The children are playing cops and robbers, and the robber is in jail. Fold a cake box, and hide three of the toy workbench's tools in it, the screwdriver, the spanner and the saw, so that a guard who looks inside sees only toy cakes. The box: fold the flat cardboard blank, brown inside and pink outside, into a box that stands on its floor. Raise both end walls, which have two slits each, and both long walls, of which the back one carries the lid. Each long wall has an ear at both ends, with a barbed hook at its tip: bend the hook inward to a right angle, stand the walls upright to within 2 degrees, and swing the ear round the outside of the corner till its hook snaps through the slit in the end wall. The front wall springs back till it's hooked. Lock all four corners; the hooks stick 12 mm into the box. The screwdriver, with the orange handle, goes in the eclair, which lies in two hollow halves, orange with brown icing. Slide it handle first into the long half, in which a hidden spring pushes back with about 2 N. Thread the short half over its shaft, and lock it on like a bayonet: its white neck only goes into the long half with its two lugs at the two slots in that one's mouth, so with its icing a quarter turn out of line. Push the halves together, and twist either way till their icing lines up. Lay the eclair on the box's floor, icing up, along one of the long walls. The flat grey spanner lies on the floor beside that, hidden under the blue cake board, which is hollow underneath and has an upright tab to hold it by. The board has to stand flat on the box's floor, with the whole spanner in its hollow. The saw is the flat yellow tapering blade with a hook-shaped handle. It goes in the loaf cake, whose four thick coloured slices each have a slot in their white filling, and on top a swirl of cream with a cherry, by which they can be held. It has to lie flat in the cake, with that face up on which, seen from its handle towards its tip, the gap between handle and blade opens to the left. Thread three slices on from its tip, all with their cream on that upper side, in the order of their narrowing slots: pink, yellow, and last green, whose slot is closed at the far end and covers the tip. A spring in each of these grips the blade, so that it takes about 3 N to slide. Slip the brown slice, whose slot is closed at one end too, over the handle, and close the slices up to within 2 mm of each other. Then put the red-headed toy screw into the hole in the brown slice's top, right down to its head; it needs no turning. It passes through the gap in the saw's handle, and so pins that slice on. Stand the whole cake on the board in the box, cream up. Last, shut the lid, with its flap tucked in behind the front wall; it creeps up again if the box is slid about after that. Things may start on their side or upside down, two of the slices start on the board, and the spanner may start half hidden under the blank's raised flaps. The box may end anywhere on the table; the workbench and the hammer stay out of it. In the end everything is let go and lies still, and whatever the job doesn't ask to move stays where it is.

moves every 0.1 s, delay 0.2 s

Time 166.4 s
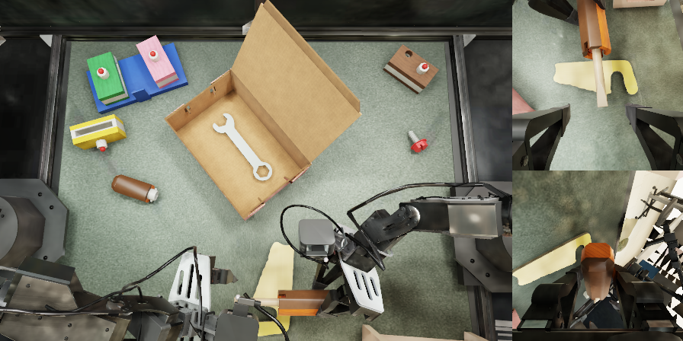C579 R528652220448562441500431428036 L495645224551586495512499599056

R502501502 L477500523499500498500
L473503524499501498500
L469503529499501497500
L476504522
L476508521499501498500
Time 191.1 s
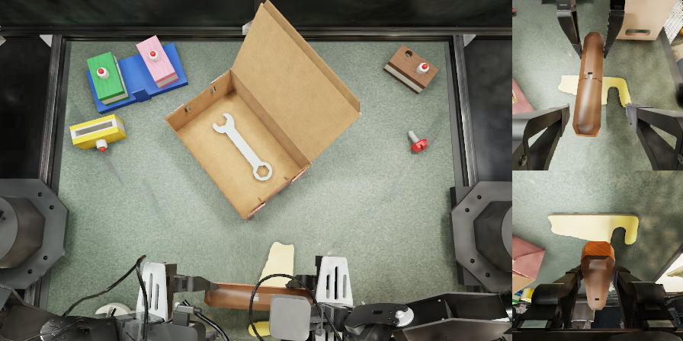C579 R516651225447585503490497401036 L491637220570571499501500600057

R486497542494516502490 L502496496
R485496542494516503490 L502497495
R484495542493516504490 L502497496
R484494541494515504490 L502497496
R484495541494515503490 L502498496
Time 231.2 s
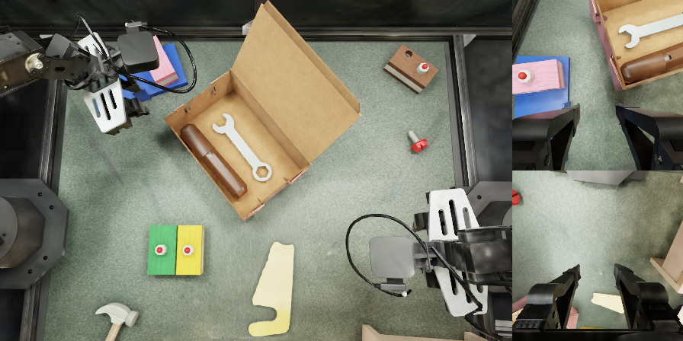C579 R567638245497600501508502400043 L455650309533593513463500593035

L501494542501495498500
L501494542501495498500
L501494539501495498500
L501494530501496499500
L501499522501497499500
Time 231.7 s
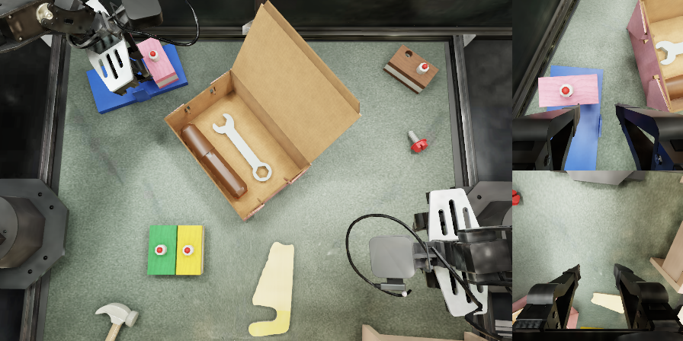C579 R567638245497600501508502400043 L455650327532593515456500590035

L501504516
L500505515
L500504514502498498500
L501501513502498498500
L500500511502498498500
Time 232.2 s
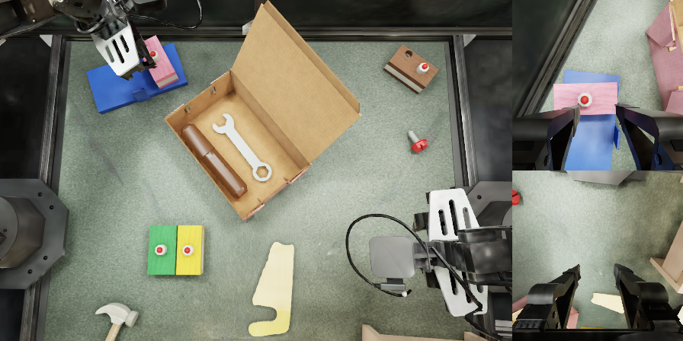C579 R567638245497600501508502400043 L455654332531594515454501589035

L500501510
L500500511
L500500511
L501497509
L501494508
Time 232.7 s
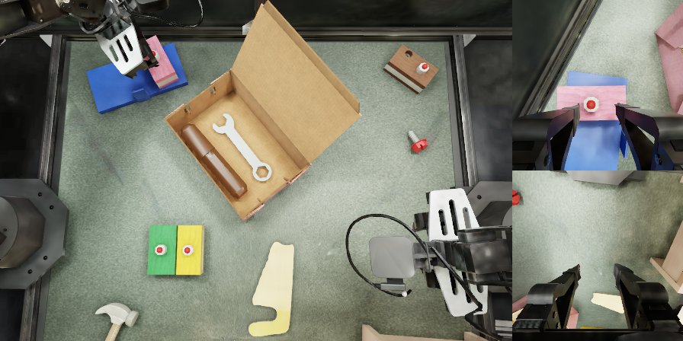C579 R567638245497600501508502400043 L455658334531594516453501588035

L501493507
L500493506
L500492506
L500493506
L501493505
L501494503
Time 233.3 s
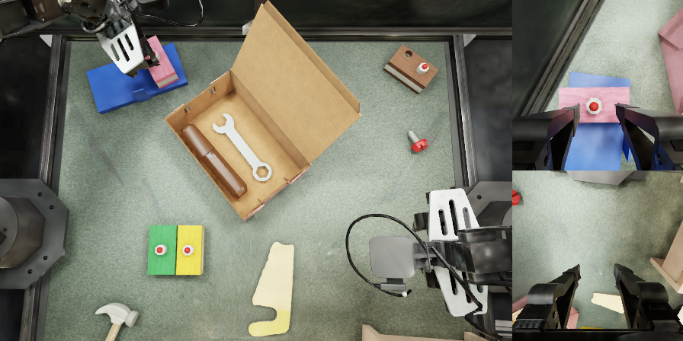C579 R567638245497600501508502400043 L455658335532593517453500588035

L500496502
L500496501
L500497500
L500497500
L500498500
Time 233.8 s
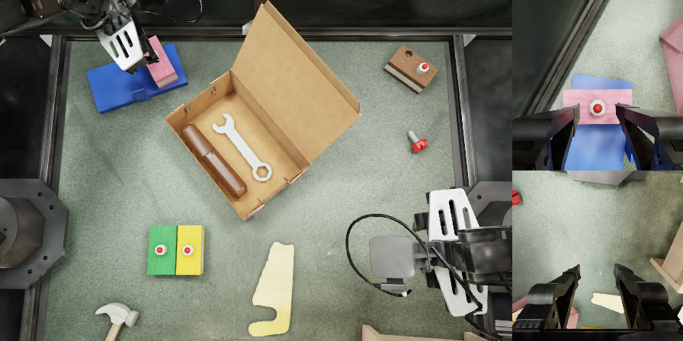C579 R567638245497600501508502400043 L455657336532593517453500588035

hold
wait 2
L500505500
L500510501
L500512500
L498516498
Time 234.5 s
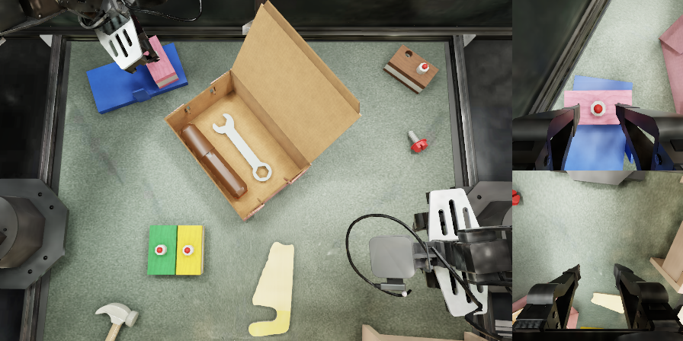C579 R567638245497600501508502400043 L455656337533593518453499588035

L497519496
L497520495497500502500
L497520495497499502500
L497520495497500502500
L497518494497500502500
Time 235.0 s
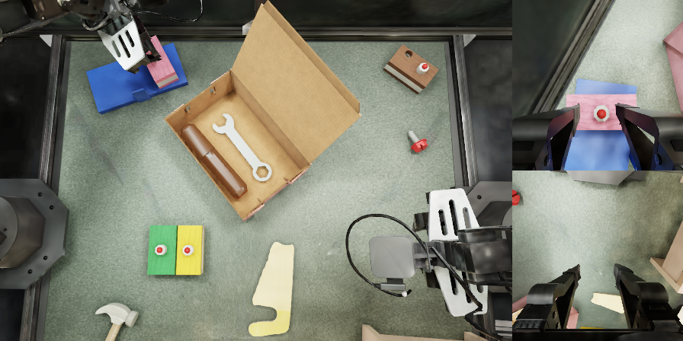C579 R567638245497600501508502400043 L456658338534592520453499588035

L497515495
L497513494
L497512495
L497512494
L497512494
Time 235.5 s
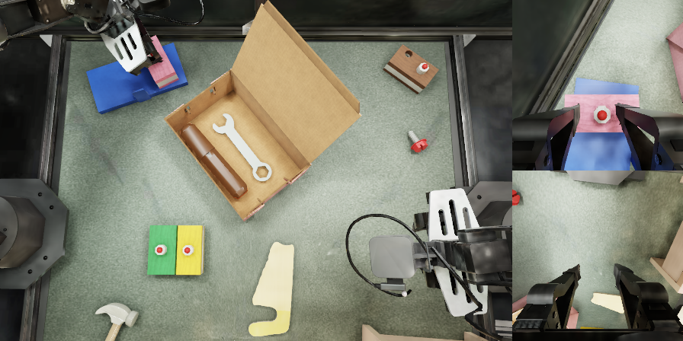C579 R567638245497600501508502400043 L456660338534592520453499588035

L499508496
L499505497
L499503498
hold
hold
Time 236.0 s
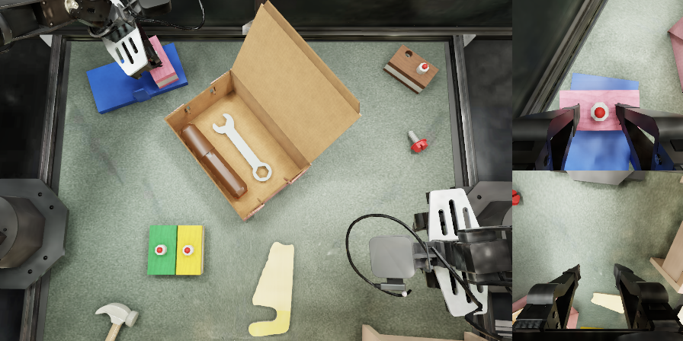C579 R567638245497600501508502400043 L455663336532593518452500588035

hold
hold
L500500500500500500465
L500499501501500500465
L501499500501500500479
L500499501501500500483
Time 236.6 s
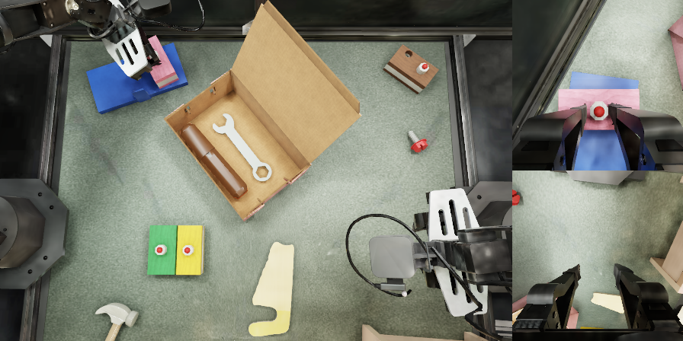C579 R567638245497600501508502400043 L455663336532593517452500588018

L500499501500500500483
L501499500500500500483
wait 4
L501490500
L502480499
L508462485501503499490
L516446473502505498490
L519448466502506497490
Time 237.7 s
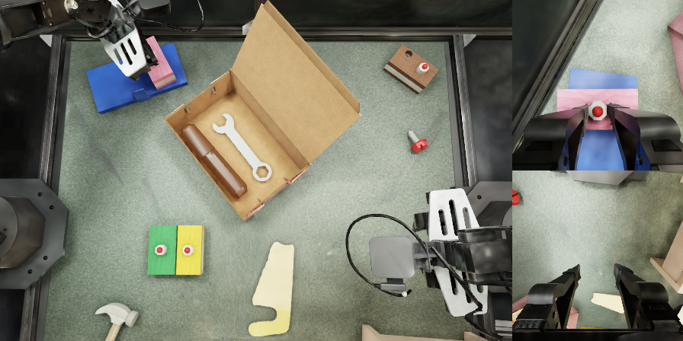C579 R567638245497600501508502400043 L454661335530594516453500588018

L516460464502506498490
L511469465501505498490
L507479473501503499490
L507485470500503499490
L508488466500504499490
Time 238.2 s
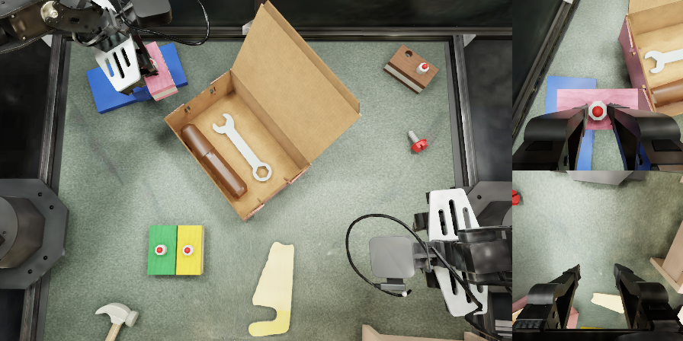C579 R567638245497600501508502400043 L460645321533593515460499591018

L511487459500506499490
L509490468500504499490
L509492468500504500490
L509495465500504500490
L511495458500506499490
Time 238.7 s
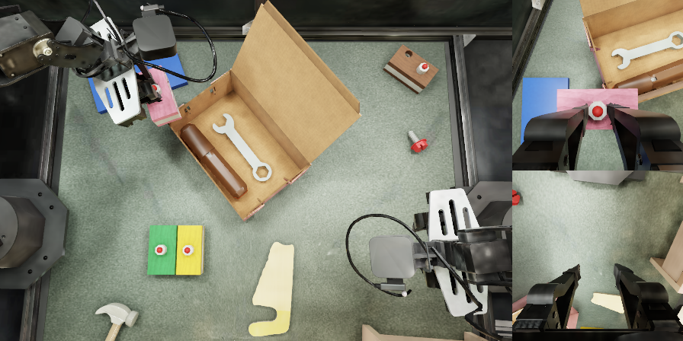C579 R567638245497600501508502400043 L464641306534593514465499594018

L508497467500505499490
L508498468500505499490
L509499466500505500490
L511500459500506500490
L509499468500505499490
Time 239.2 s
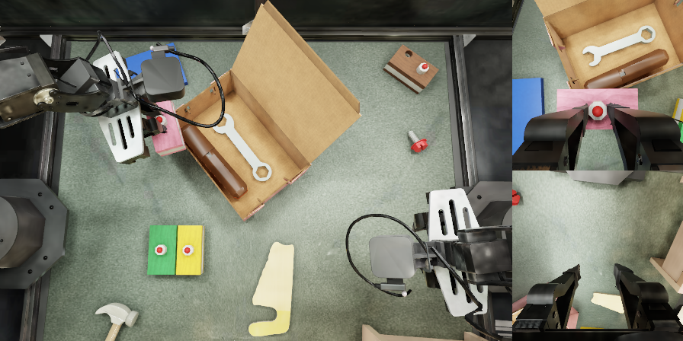C579 R567638245497600501508502400043 L467640293535593511471499596018

L508500469500505499490
L509499466500505499490
L511500460500506499490
L509500468500505499490
L509501469500505500490
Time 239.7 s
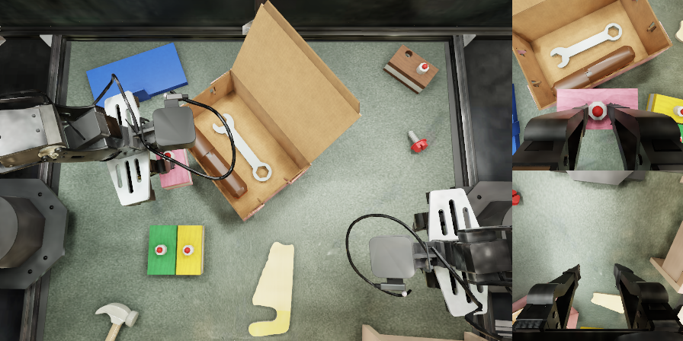C579 R567638245497600501508502400043 L471641275536593508480499598018

L510502467500505500490
L512505459500506500490
L510505469500505500490
L512510472500505500490
L517513472500504500490
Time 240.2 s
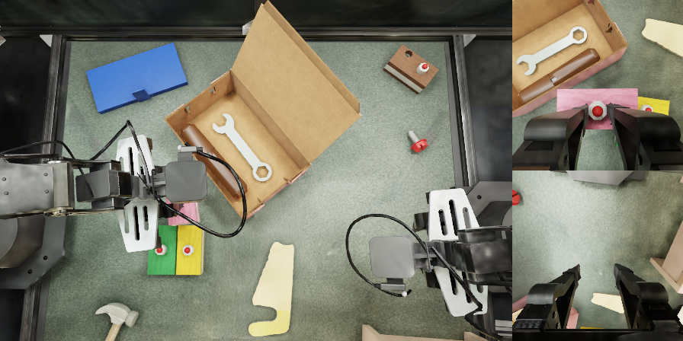C579 R567638245497600501508502400043 L475641262537593506487499599018

L517513472500504501490
L521515472500505500490
L524516473500505499490
L525517473500505499490
L524519475500505499490
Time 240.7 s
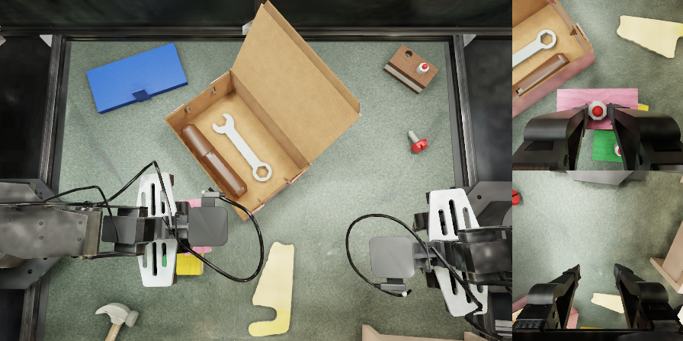C579 R567638245497600501508502400043 L482649249536593503494499600018

L521519479500505499490
L517514485500503499490
L508513491
L504513496
L500514498
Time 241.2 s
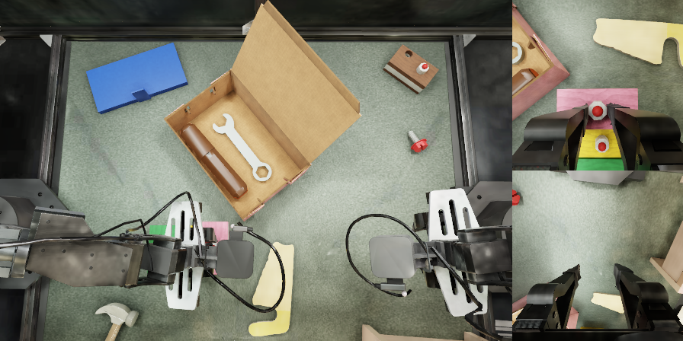C579 R567638245497600501508502400043 L488656242536593501499499600018

L498514499
L498510499
L497510499
L497510499
L497511499
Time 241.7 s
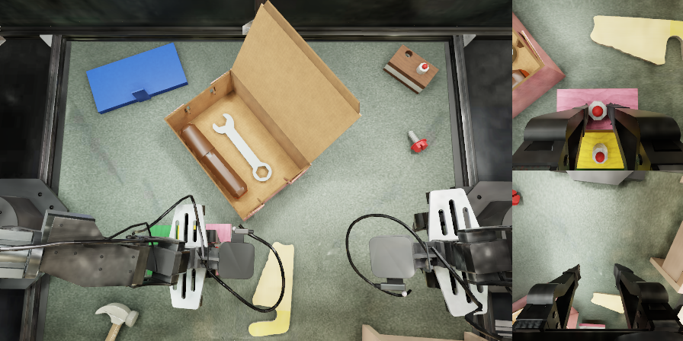C579 R567638245497600501508502400043 L488661241537593501500499600018

L497510499
L498509499
L499506499
L499503499
L499503499
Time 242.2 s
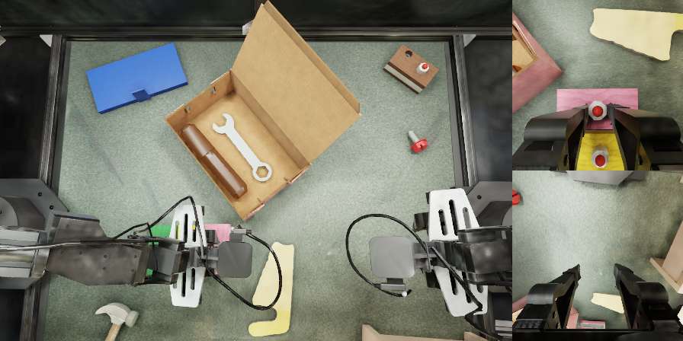C579 R567638245497600501508502400043 L487664241537593501500499600018

L499503499
L499503499
hold
hold
hold
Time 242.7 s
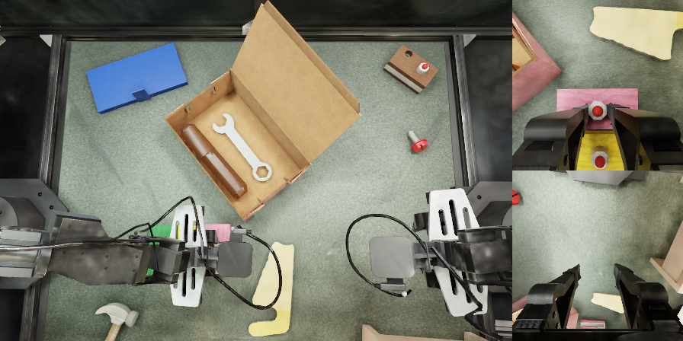C579 R567638245497600501508502400043 L487665241537593501500499600018

hold
L499501499
L497502498
L497502498
L497503499
L498503499
L500502500
L500503500
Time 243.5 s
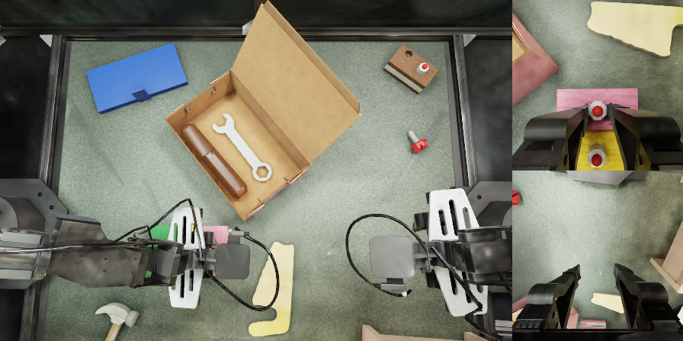C579 R567638245497600501508502400043 L486666240537593501499499600018

L500503500
L500502500
hold
hold
hold
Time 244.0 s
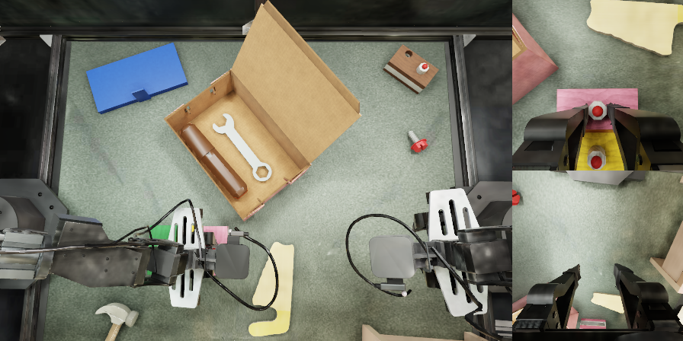C579 R567638245497600501508502400043 L486667240537593501499499600018

L500501500500500500514
L499501500500500500514
L500500500500500500511
hold
hold
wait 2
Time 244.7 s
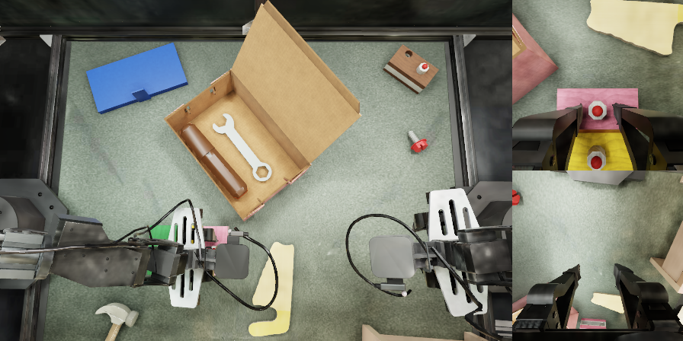C579 R567638245497600501508502400043 L486667240537593501500499600030

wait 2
L501487501
L501474502
L497461521500496498500
L495453540500493495500
L491463548500491495500
L486476547500491496500
L482486541500493497500
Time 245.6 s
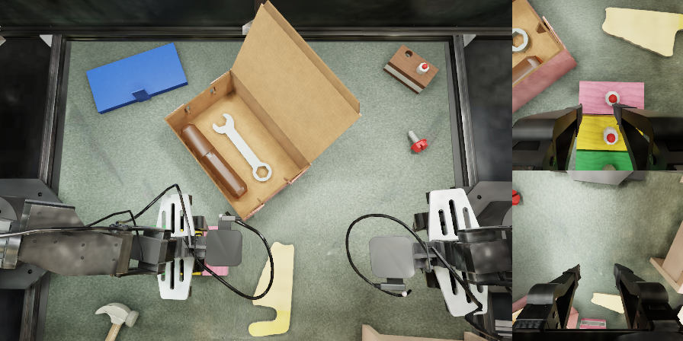C579 R567638245497600501508502400043 L483656248537593503495499600030

L487491528500496498500
L486492528501496498500
L484491531501496497500
L481489538501494497500
L485492532500494498500
